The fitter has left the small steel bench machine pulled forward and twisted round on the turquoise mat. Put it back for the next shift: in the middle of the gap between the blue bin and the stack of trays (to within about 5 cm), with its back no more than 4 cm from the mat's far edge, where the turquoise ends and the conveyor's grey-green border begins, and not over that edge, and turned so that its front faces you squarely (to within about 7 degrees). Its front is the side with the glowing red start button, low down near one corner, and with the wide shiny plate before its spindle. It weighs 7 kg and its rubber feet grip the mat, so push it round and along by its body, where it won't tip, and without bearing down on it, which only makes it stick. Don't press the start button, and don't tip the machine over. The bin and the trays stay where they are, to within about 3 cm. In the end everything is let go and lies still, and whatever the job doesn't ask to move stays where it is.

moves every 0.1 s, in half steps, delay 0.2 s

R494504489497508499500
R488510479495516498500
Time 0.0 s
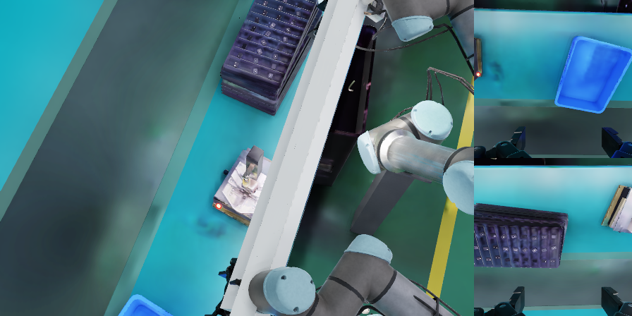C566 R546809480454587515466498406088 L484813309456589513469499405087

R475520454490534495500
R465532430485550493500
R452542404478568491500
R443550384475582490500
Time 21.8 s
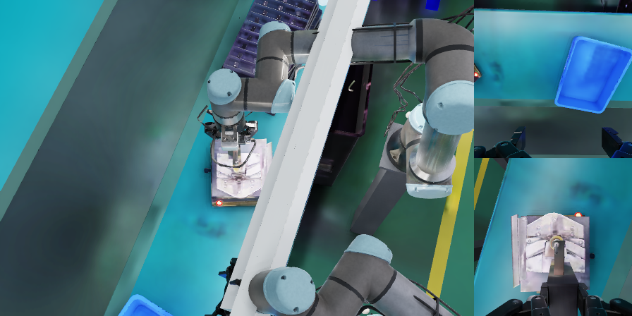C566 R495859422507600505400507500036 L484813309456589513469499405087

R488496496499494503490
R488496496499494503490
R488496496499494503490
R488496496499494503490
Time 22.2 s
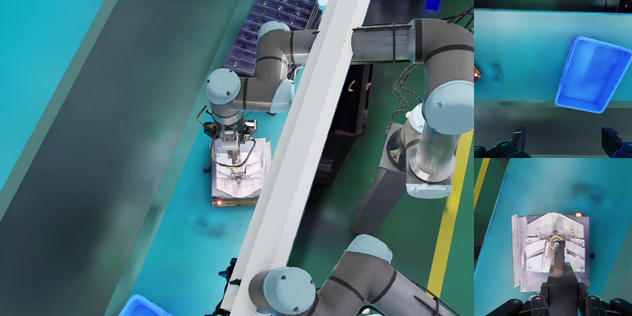C566 R495859422507600505400507499036 L484813309456589513469499405087

R489496498499492503490
R489496498499492503490
R487496498499492503490
R487496498499492503490
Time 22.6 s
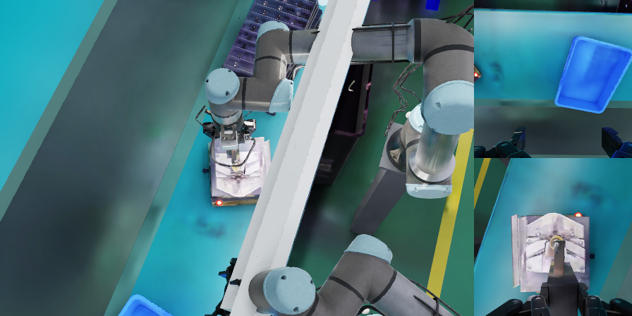C566 R494859423507600505400507496036 L484813309456589513469499405087

R487496498499492503490
R486496496499492503490
R486496496499492503490
R486496496499492503490
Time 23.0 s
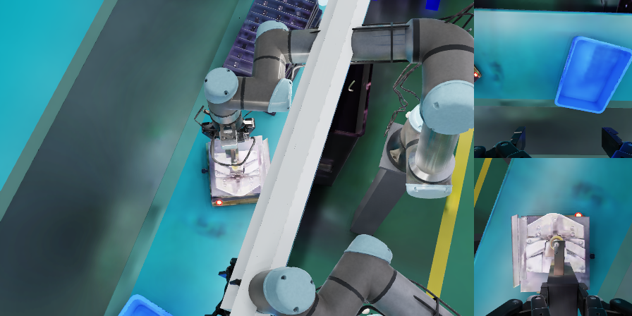C566 R493859423507600505400507493036 L484813309456589513469499405087

R488496496499494503490
R488496496499494503490
R488496496499494503490
R486496496499492503490
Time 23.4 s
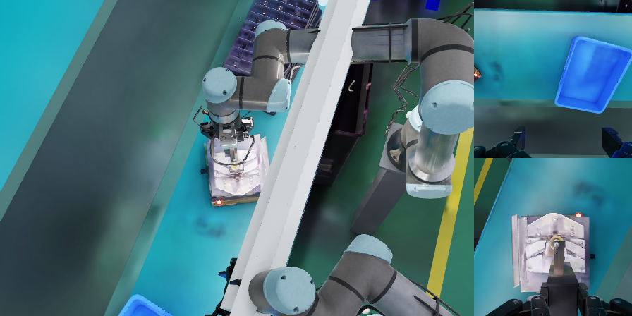C566 R492859423506600506401507490036 L484813309456589513469499405087

R486496496499492503490
R486496496499492503490
R486496496499492503490
R488496496499492503490
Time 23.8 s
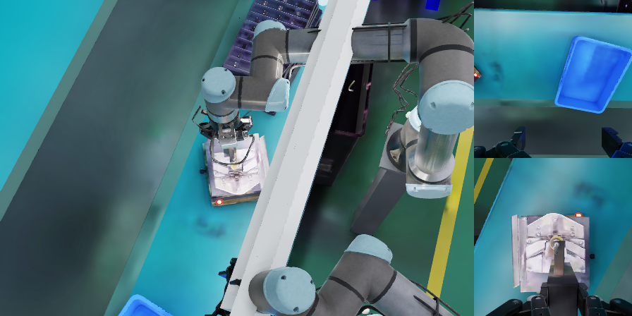C566 R492859424506600506401507488036 L484813309456589513469499405087

R488496496499492503490
R488496496499492503490
R486496496499492503490
R486496496499492503490
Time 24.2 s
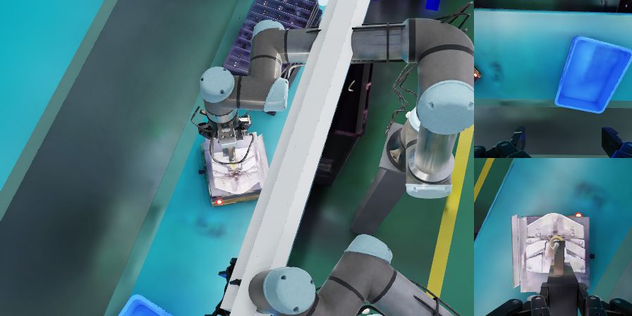C566 R491859424506600506401507485036 L484813309456589513469499405087

R486496496499492503490
R488496496499492503490
R488496496499492503490
R488496496499492503490
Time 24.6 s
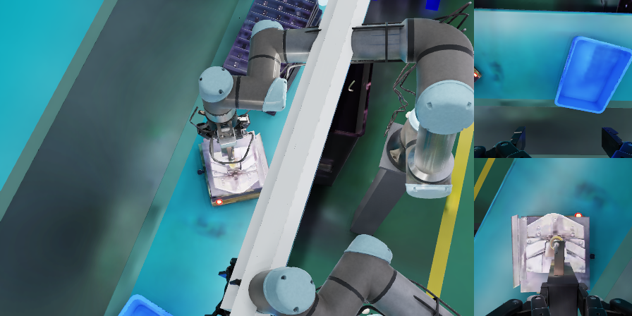C566 R490859424506600506402507482036 L484813309456589513469499405087

R488496496499492503490
R488496496499494503490
R488496496499494503490
R488496496499494503490
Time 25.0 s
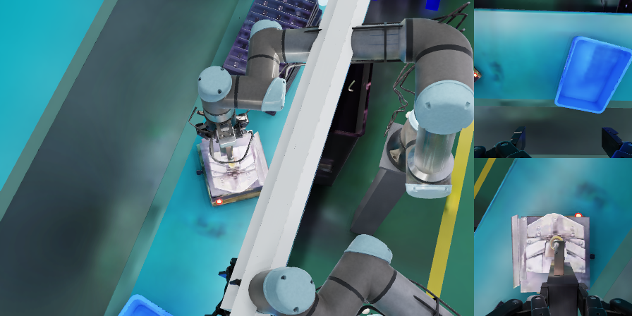C566 R489859425506600506403507479036 L484813309456589513469499405087

R488496496499494503490
R490496495
R490496495
R492496494
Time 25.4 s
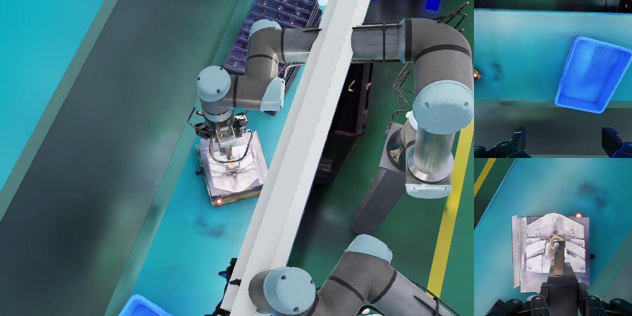C566 R488859425506600506403507477036 L484813309456589513469499405087

R492496494
R494496494
R494496494
R494496494
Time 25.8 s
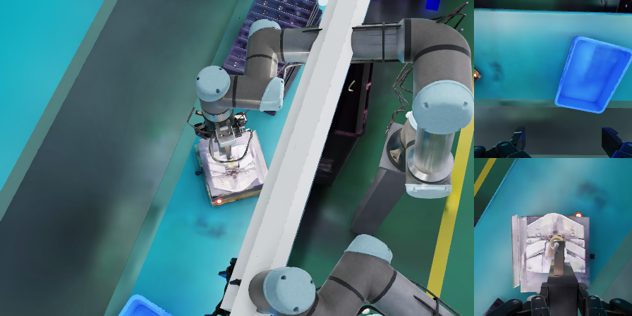C566 R488859425506600506403507476036 L484813309456589513469499405087

R494496494
R494496494
R494496494
R494496494
R494496494
R494496494
R495496493
R498496494
R500498494498498505490
R501498496498498507490
R502498495498498507490
R502498495498500507490
R502498493498500505490
R502498493498500505490
R502498493498500505490
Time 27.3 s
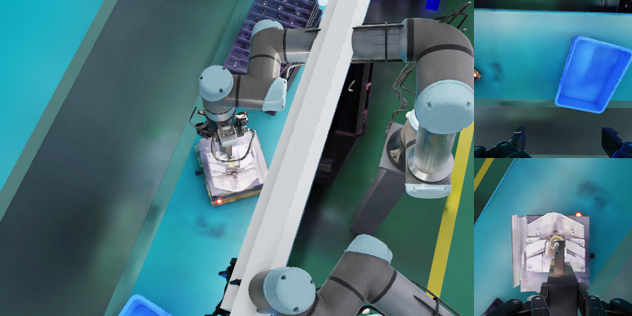C566 R489859425504600506403505475036 L484813309456589513469499405087

R502498493498500505490
R502498493496500508490
R502496493498498505490
R502498493498498505490
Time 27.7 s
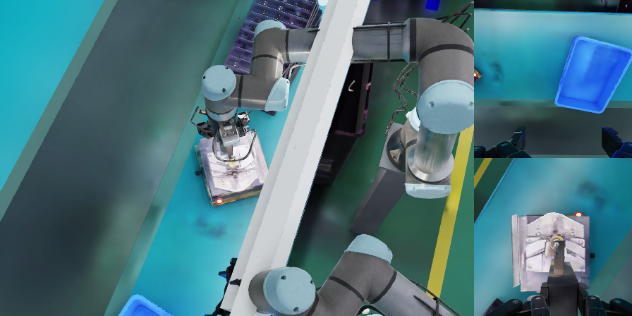C566 R490859426503600506403504476036 L484813309456589513469499405087

R502496493498498505490
R502498493498500505490
R504498494
R504498494
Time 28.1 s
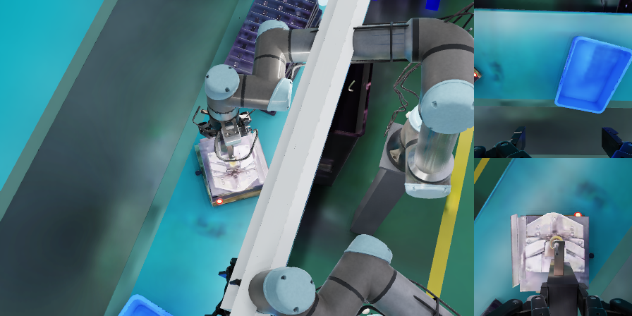C566 R490860426501600506403503475036 L484813309456589513469499405087

R504498494
R504498494
R502498495
R502498495
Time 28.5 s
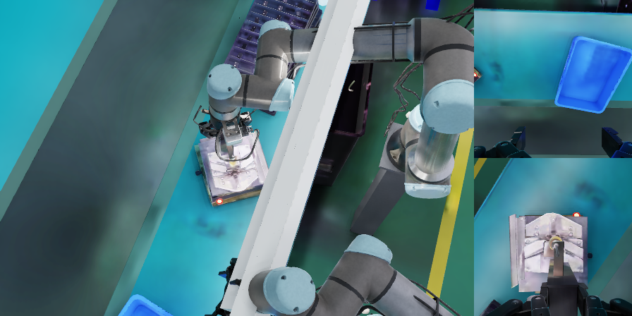C566 R490860426500600505403501476036 L484813309456589513469499405087

R502498495
R502498495
R502498495
R502498495
R502498495
R502498495
R502498495
R502498495
R504498494
R504496494499498503490
R507496495
R507496495
R507496495
R507496495497500503490
R507496495
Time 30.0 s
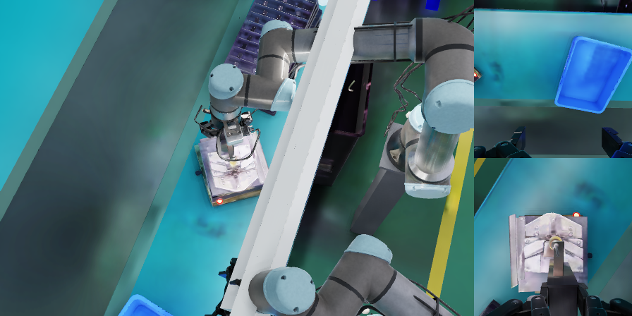C566 R490859426499600505403500475036 L484813309456589513469499405087

R507496495
R507496495
R507496495499500503490
R508496497
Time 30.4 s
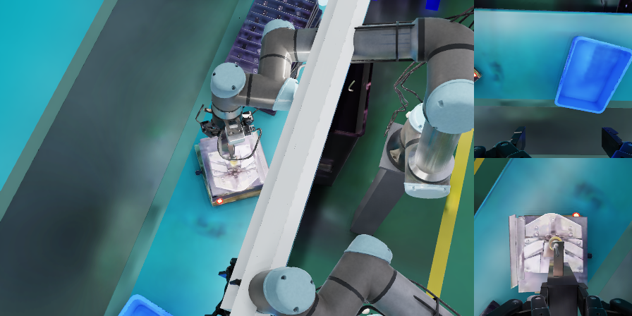C566 R491859426498600504403499475036 L484813309456589513469499405087

R509496497499498503490
R509496497
R509496497499498504490
R509496497
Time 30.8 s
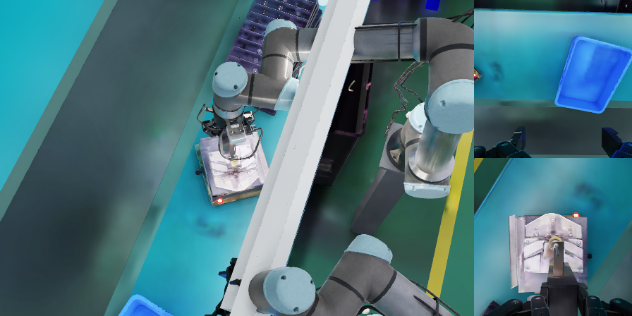C566 R491859426497600504403498476036 L484813309456589513469499405087

R509496497
R509496497497500503490
R509496497
R509496495
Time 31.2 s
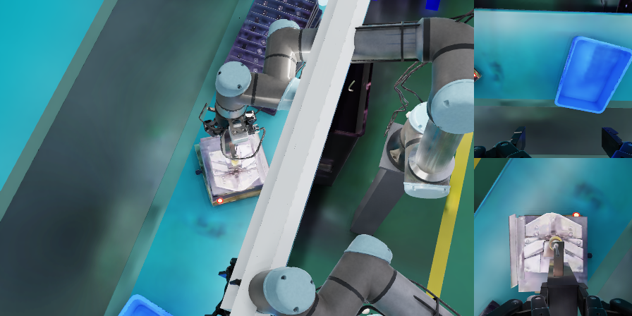C566 R492859426496600504403497475036 L484813309456589513469499405087

R509494495497500503490
R507496495
R507496495
R504496494
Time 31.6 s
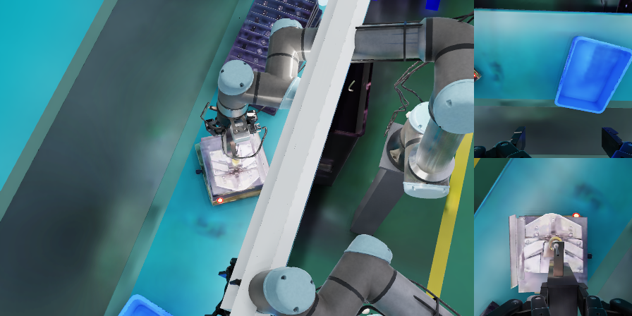C566 R493859426495600503403496476036 L484813309456589513469499405087

R502498495
R502498495
R502498495
R502498495
